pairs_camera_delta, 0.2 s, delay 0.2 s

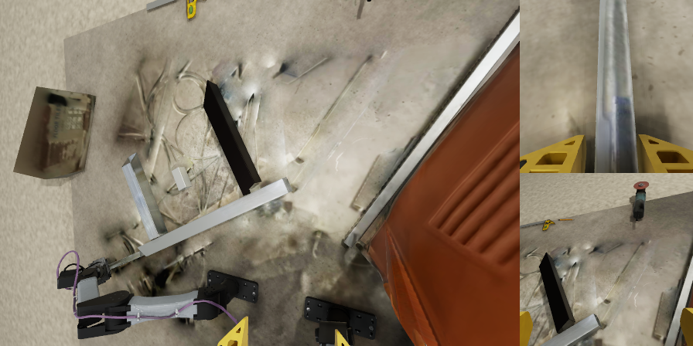R 32 177 240, 10 -91 40, 98 2 -19, 93. L -712 444 1015, -38 30 88, -39 -91 14, 27. Camera 696, -36 4 -93

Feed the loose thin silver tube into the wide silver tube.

R: rotation rx=-0.1 ry=-0.1 rz=+0.0 | L: position x=-2 y=+1 z=-2 rotation rx=-0.1 ry=-1.5 rz=-0.6 grip=-27
